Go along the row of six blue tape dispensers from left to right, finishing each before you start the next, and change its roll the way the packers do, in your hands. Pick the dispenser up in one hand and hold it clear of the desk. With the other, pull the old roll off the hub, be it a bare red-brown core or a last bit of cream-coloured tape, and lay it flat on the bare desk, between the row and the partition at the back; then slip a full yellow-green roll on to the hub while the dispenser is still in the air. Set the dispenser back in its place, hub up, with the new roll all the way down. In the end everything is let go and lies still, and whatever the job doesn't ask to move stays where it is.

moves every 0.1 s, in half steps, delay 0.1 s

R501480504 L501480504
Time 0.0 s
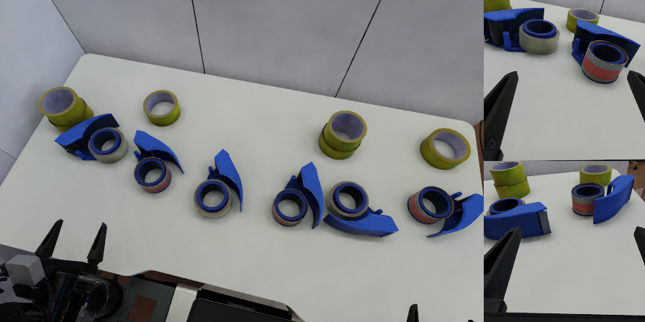C565 R587645242527503596596508473098 L418649282510508599599486491097

R500462508 L502460510
R503446524494498501500 L505446525494500501500
R504446538486498503500 L506444538490500502500
R506458556478498503500 L509454553484500501500
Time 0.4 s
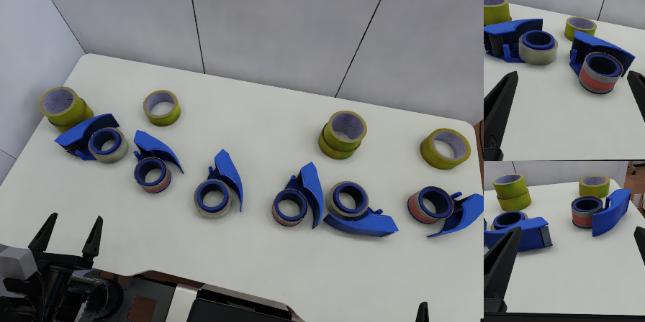C565 R587635245527503596596508473098 L418639285510510599599486491097

R511468565474500503500 L511464561482500502500
R517486574473502506500 L512480569478500504500
R517494580473500506500 L513488571478500504500
R517508582470500504500 L513500573478500504500
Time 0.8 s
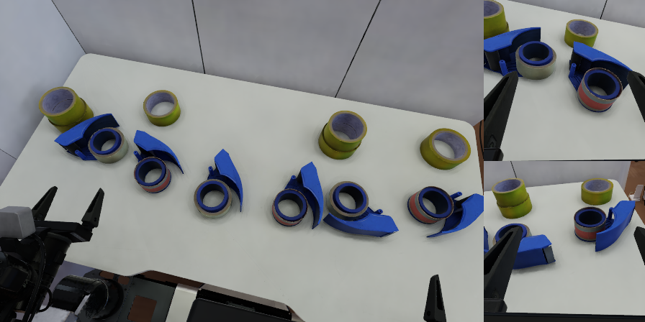C565 R589628257527514595596507472098 L421634298510522597599487493097

R515514583472498504500 L513506573480500504500
R498520580474492503500 L504514569480506510463
R487522576476488501500 L497516566479510517463
R459518568480478500500 L471516559480510521476
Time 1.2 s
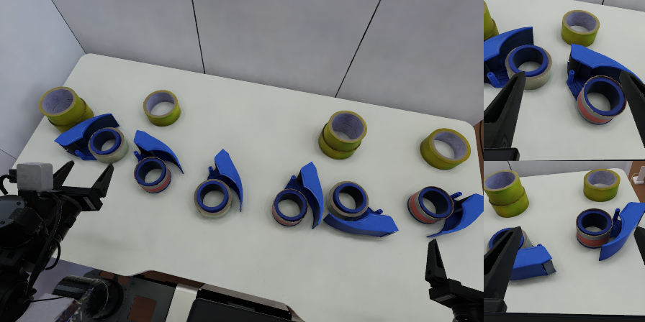C565 R590628270524526593596506474098 L423635311512535593599494489066

R443514561481474498500 L464516554480518523494
R429510552483472497500 L447518550480518521500
R422508549483472497500 L443522549479520517500
R418508546485470497500 L438524548478522513500
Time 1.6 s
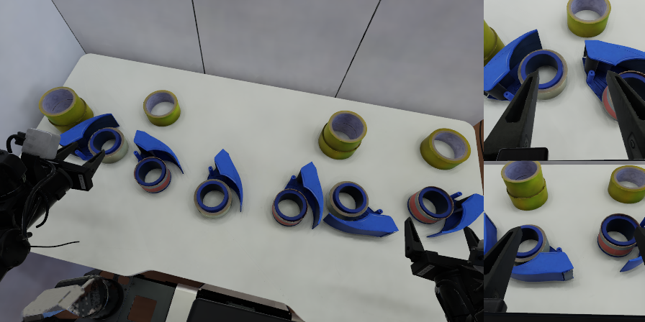C565 R580628280512534593599503487098 L416638320522549584595508471060

R417508544485470497500 L438526546480524512500
R421512541485472495500 L438530546480524512500
R423510541485474495500 L440532543480524512500
R423512541485474495500 L443534542480526512500
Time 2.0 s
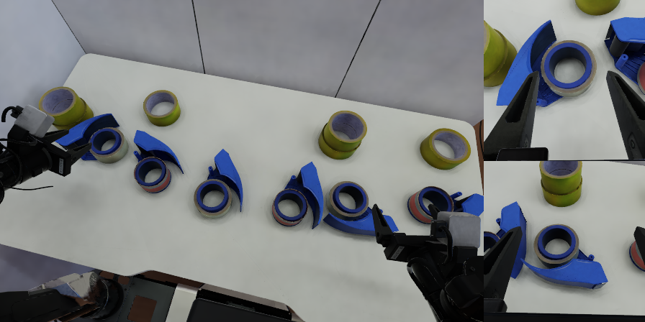C565 R567628287497541591600501503098 L406643328531563571586513450060

R421512541485474495500 L445534542480526512500
R420514539485474495500 L447540540480526512500
R420516539487476495500 L447542538482526514500
R422516539487476495500 L450540533484524513500
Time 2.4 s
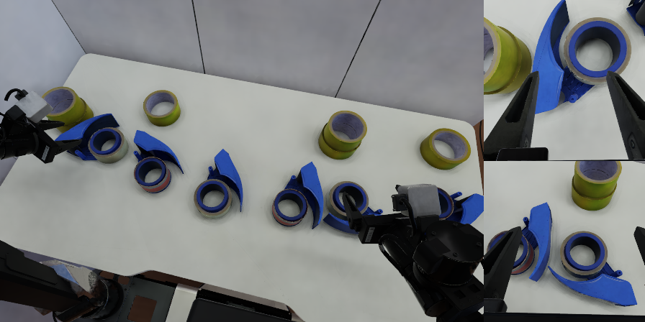C565 R554627294486547587599499516098 L397650335537575555572515432060

R422518539485474495500 L455538528486522513500
R425518540487476495500 L469526519491514508500
R427520540487478495500 L482514510495506503500
R424522538487476495500 L491504504
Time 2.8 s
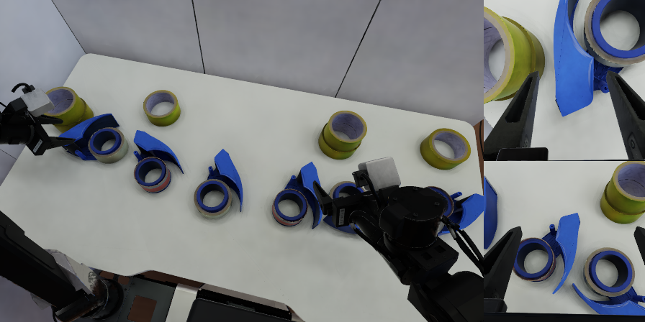C565 R541628301475553581595498530098 L391656339538581545562514423060

R424522538487476495500 L492502502
R424524538487476495500 L496504499
R428524537487478495500 L496504499
R450522525491484496500 L496504499
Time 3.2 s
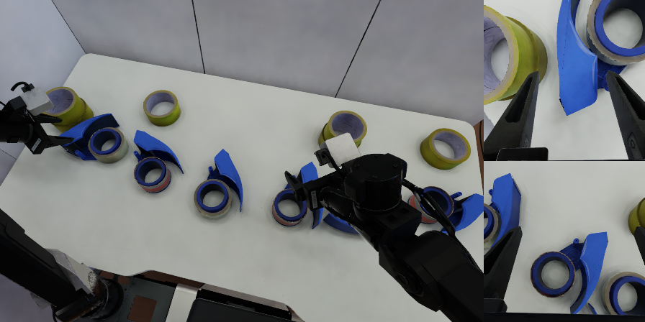C565 R528629308465558574590499543098 L391655339538581546562515423060

R457522521491486498500 L496504499
R459520519491486498500 L498502498
R459512521495486497500
R466518515493488497500
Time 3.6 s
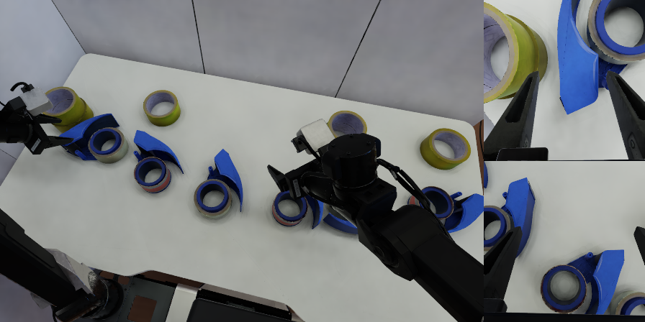C565 R521630312461560569587499550098 L390656339538581545562514423060

R472518512493490497500
R477514509496492499500
R479512508496492499500
R481512506498492498500
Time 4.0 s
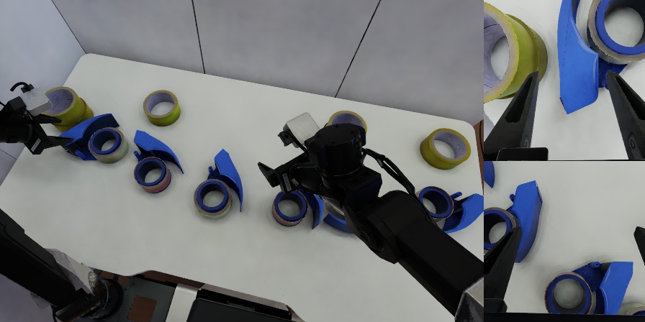C565 R517631314458562566584500554098 L390656339538581545562514423060

R481510508498494498500
R481510506496494499500
R482508504498494498500
R490510502
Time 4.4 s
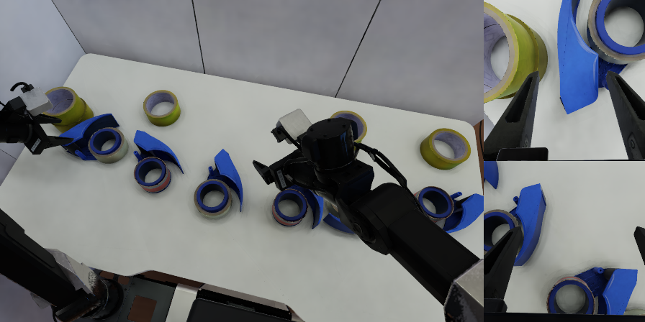C565 R515631315457563565583500555098 L390656339538581545562514423060

R494508499
R496506499
R496504499
R496504499
R496504499
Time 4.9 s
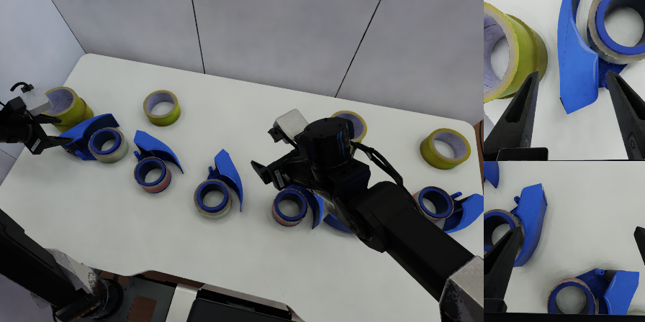C565 R514632315457563564583500556098 L390656339538581545562514423060

hold
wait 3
L500506498
L497512496500498500500
L499522494
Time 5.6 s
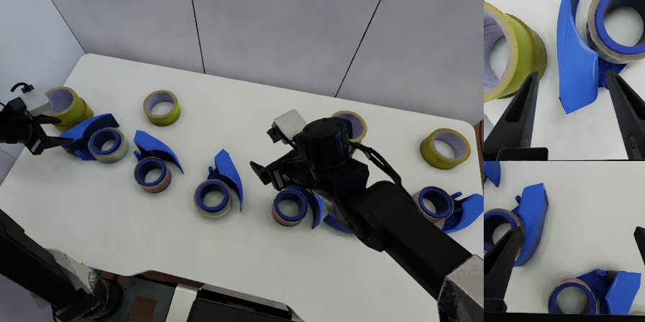C565 R514632315456563564582500557098 L390657339538581545562514423060

L499526494500496500500
L501530494
L501532496
L504526497498500498500
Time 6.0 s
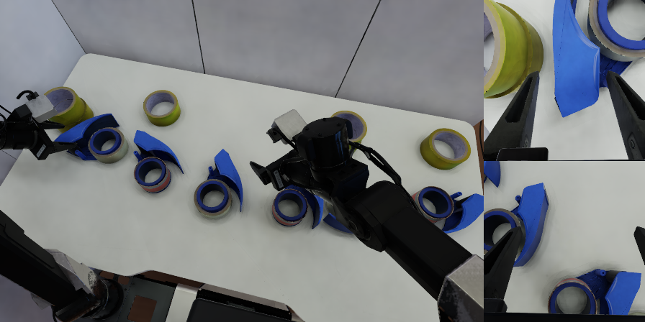C565 R514632315456563564582500557098 L390662338537581547563515424060

L506522499
L506514501
L504510501
L504506499
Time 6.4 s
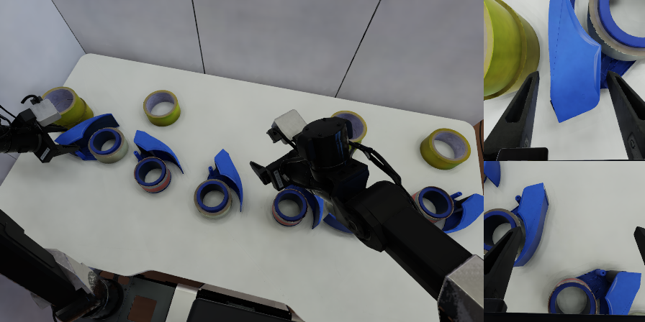C565 R514632315456563564582500557098 L390664338536581547564515424060

L504506499
L504506499
L504504499
L504504499498502498460
